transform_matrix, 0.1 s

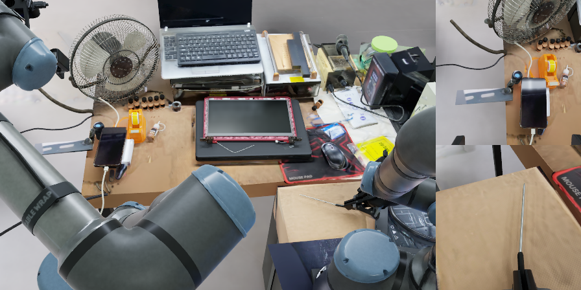R 236 -375 37, 20 65 -74, 95 -31 -1, 7. L 374 367 413, 46 -1 -89, -1 -100 1, 88. Camera -391 25 1032, 66 -4 -75, -6 -100 0
right matrix: 0.233 0.952 0.200 0.236 0.699 -0.307 0.646 -0.375 0.676 -0.011 -0.737 0.037; gripper: 0.007
left matrix: 0.885 -0.007 0.465 0.374 0.000 -1.000 -0.015 0.367 0.465 0.013 -0.885 0.413; gripper: 0.088

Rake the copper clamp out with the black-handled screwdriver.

right matrix: 0.233 0.952 0.200 0.237 0.699 -0.306 0.646 -0.375 0.676 -0.011 -0.737 0.031; gripper: 0.000
